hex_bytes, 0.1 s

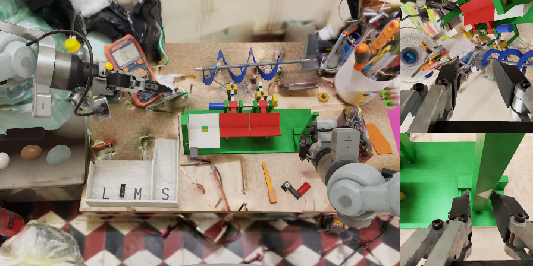R 266 799 383, -1 71 70, 100 -1 2, 21. L -81 613 402, 87 49 12, -47 72 50, 35. Camera 844, -1 90 44, 100 1 0

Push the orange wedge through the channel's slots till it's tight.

7E47F5736800800800C058008008008008008009C4
